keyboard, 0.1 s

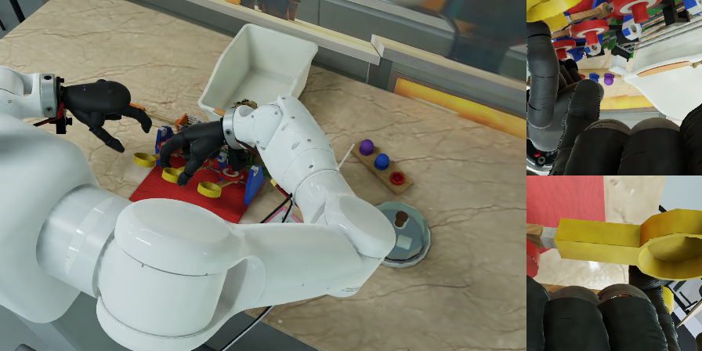R -171 835 600, -54 54 -65, 58 -32 -75, 43, tips -33 -116 198, -25 -171 192, -18 -125 116, -7 -127 104, 11 -118 94. L -261 782 659, 50 74 -44, 72 -7 69, 50, tips -24 122 213, -17 177 196, -20 130 109, -8 128 98, 9 125 91. Camera 964, 0 81 59, 100 0 0

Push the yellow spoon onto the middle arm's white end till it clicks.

R> r1 s1 x15 L> z2
